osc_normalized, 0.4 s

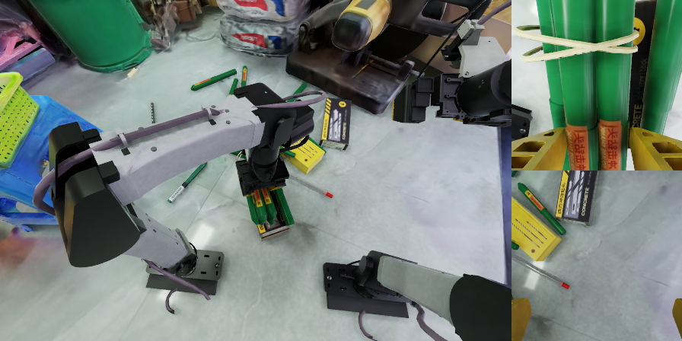R 271 -265 320, 47 2 -88, 2 -100 -1, 94. L 174 42 148, -8 6 -99, 35 -93 -9, 41. Camera -31 10 618, 47 9 -88, 10 -99 -5

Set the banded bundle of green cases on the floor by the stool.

[0.000, 0.000, 0.000, 0.000, 0.000, 0.000, -1.00, 0.114, 0.277, -0.001, -0.011, -0.002, -0.156, 0.27]
